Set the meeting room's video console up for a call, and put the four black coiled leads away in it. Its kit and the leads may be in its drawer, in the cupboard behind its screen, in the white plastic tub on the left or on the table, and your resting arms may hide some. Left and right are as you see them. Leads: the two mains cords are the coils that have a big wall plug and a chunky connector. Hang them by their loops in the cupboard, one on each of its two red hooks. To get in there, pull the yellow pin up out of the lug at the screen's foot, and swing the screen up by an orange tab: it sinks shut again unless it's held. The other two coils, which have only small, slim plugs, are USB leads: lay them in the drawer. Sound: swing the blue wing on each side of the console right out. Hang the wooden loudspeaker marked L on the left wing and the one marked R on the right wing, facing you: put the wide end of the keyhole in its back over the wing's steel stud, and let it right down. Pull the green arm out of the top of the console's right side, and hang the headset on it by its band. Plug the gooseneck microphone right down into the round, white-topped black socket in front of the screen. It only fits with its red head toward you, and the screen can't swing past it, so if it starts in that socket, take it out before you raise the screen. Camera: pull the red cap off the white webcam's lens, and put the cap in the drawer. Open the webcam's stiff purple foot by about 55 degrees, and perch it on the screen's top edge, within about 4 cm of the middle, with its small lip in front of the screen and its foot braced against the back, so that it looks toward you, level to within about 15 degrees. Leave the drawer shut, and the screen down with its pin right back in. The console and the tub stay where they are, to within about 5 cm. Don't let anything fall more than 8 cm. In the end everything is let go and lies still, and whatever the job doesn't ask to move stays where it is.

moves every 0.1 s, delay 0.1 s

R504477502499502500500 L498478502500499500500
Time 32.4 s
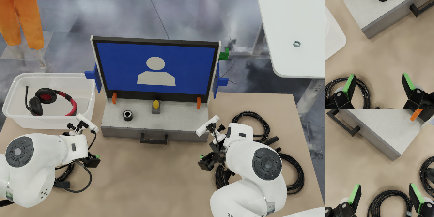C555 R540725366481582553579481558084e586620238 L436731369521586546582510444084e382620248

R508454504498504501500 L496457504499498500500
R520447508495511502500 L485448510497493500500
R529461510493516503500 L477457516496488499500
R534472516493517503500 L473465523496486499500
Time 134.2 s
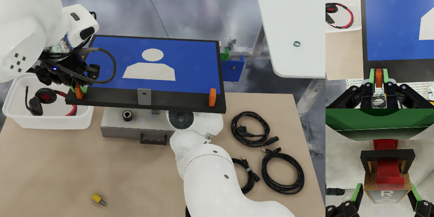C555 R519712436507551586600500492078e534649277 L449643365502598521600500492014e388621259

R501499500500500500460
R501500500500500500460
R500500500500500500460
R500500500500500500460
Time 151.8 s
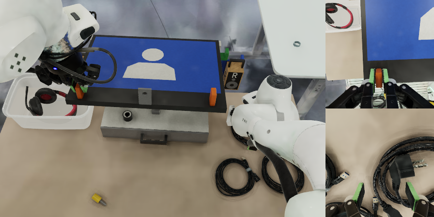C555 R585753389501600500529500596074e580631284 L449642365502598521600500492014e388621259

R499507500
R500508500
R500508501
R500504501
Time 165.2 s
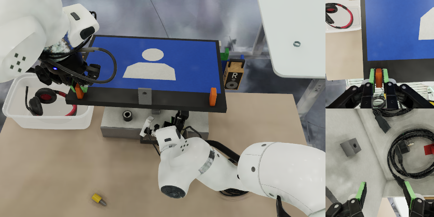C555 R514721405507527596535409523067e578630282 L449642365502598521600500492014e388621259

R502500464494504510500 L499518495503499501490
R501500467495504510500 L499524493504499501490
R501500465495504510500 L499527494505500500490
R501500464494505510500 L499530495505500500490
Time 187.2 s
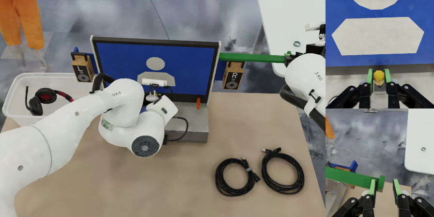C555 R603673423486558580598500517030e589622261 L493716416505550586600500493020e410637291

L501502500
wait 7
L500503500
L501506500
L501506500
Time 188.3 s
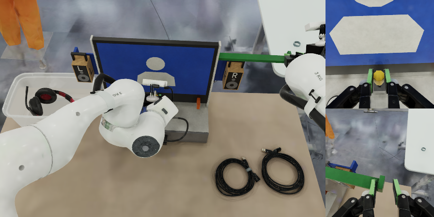C555 R603673423486558580598500518030e589622261 L493717416506551586600501493020e410637291

L501505501
L500505501
L500505501
L500505500
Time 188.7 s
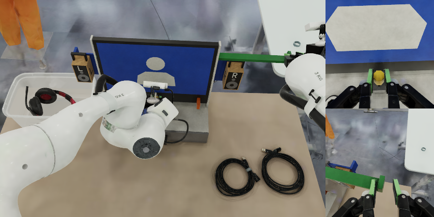C555 R603673423486558580598500518030e589622261 L493720416506551586600501493020e411638292

L500505500
L499505500
L499506500
L500505500
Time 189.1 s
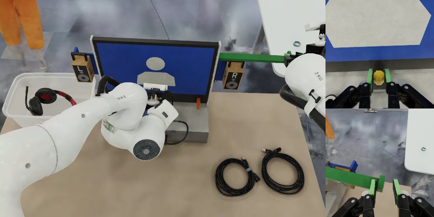C555 R603673423486558580598500518030e589622261 L493722417506551586600501493020e411639293

L500505500
L499506500
L500506500
L500505500
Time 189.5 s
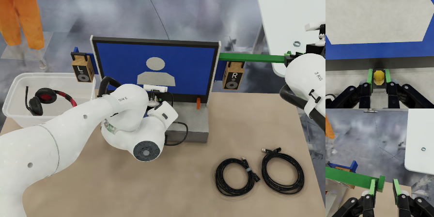C555 R603673423486558580598500517030e589622261 L493724417506551586600501493020e412639293

L500505500
L500505500
L500506500
L500503500
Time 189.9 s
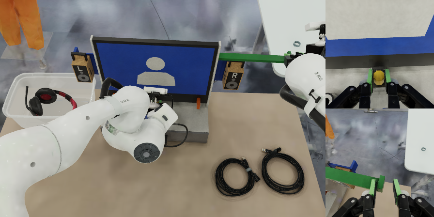C555 R603673423486558580598500517030e589622261 L493726417506551586600501493020e412640294

hold
hold
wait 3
L500501500500500500520
L500501500500500500520
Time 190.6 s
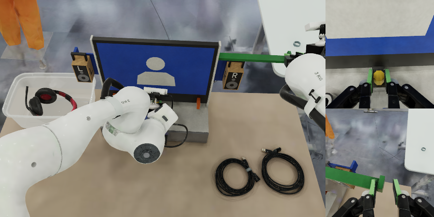C555 R603673423486558580598500517030e589622261 L493727417506550586600500493020e413640294

L500501500500500500520
L500499500500500500513
L500497500500500500505
hold
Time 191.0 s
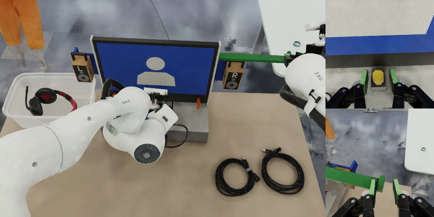C555 R603673423486558580598500517030e589622261 L494727417506550586600500493041e413640294

hold
hold
hold
hold
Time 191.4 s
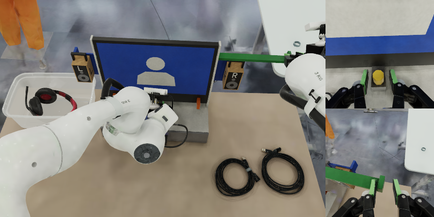C555 R603673423486558580598500517030e589622261 L493727416506550586600500493041e413640294

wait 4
L499493488
L499486477
L498481467499498498500
L497482468498496496500
L497492481499497497500
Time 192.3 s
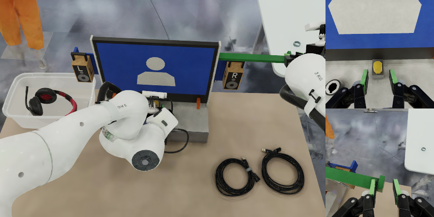C555 R603673423486558580598500517030e589622261 L493721407506552586600498495041e410635287

L498492485497495493500
L499492481494491488500
L499487475492490487500
L497486474492489487500
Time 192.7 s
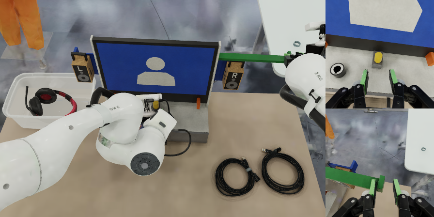C555 R603673423486558580598500517030e589622261 L493717399505557582599485505041e407631281

L494491479492489488500
L492492483492489488500
L488493488492488488500
L487494491492488488500
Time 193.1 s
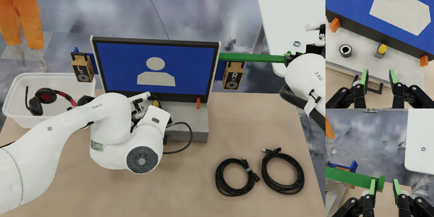C555 R603673423486558580598500517030e589622261 L490712390503566575592468524041e402627274

L483497496493488488500
L481498499493488489500
L477500503493487489500
L476500506492487489500
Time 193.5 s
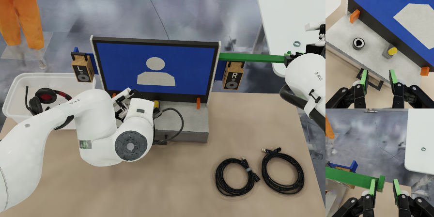C555 R603673423486558580598500517030e589622261 L483711389502572569581458542041e399625271

L475500508493487489500
L475501508493487490500
L475501507493487491500
L476501507492487491500
